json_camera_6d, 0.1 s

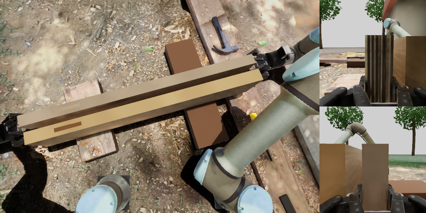R 361 -167 793, -96 26 -6, -27 -94 23, 44. L -503 70 734, 96 -28 7, 29 93 -23, 44. Camera 858, 0 -24 -97
{"right": {"position": [0.361, -0.167, 0.793], "rotation": [0.000, -0.239, -0.971, -0.267, -0.936, 0.230], "gripper": 0.044}, "left": {"position": [-0.503, 0.070, 0.734], "rotation": [0.005, -0.239, -0.971, 0.287, 0.930, -0.228], "gripper": 0.044}}

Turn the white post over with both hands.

{"right": {"position": [0.361, -0.167, 0.793], "rotation": [0.001, -0.240, -0.971, -0.267, -0.936, 0.231], "gripper": 0.057}, "left": {"position": [-0.503, 0.070, 0.734], "rotation": [0.005, -0.241, -0.970, 0.286, 0.930, -0.230], "gripper": 0.058}}
